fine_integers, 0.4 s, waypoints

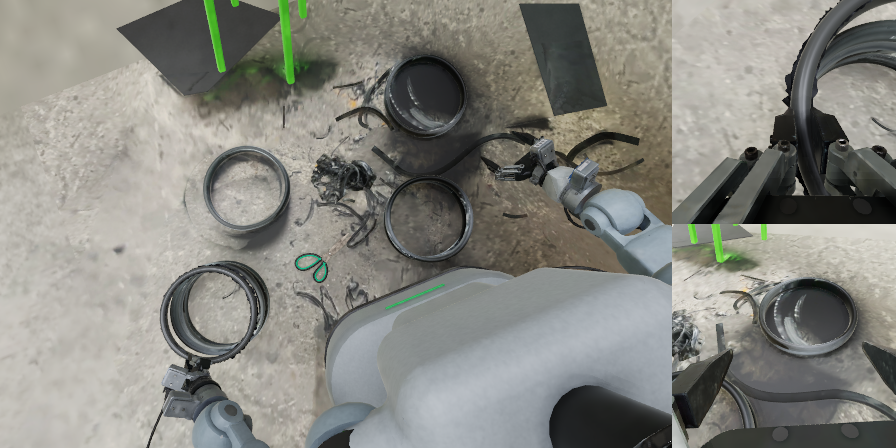R 312 -331 242, 79 22 -57, 27 -96 0, 101. L 109 598 161, 41 41 -82, 70 -71 -1, 11. Camera 224 146 1115, 6 -3 -100, -38 -93 1
31159,-33058,24202,-26473,-3639,-13910,10140,10889,59766,16128,-25839,-10512,-8175,1137

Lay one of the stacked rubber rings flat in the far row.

31159,-33058,24202,-26473,-3639,-13910,10140,11159,59673,17141,-25799,-10392,-8341,0
